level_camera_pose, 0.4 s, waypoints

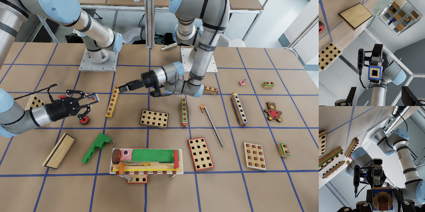R -267 570 360, 84 13 52, -33 -64 70, 31. L -154 565 408, -90 2 -44, 29 -71 -64, 66. Camera 809, 4 87 50, 100 -4 0
R433643340584513552467436570031 L461641352410502456529429436066

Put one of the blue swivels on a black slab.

R437642342587508549468433567000 L459642351411500455532429437065
